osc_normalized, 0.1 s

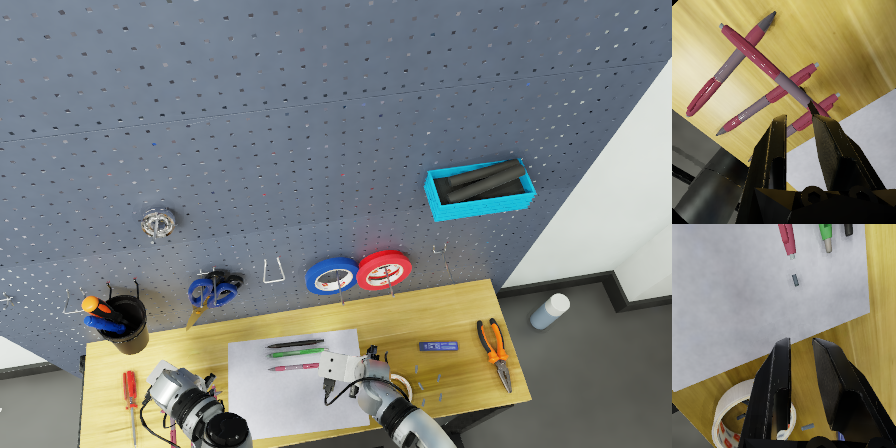R 322 -96 50, 32 15 -93, 93 -22 28, 16. L 271 232 56, 4 7 -100, 83 -55 0, 19. Camera 73 -33 1132, 49 -3 -87, -5 -100 1

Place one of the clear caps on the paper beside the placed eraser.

[-0.019, -0.073, 0.003, 0.018, 0.035, -0.103, 0.59, -0.002, 0.006, -0.003, 0.001, 0.004, 0.096, 0.53]
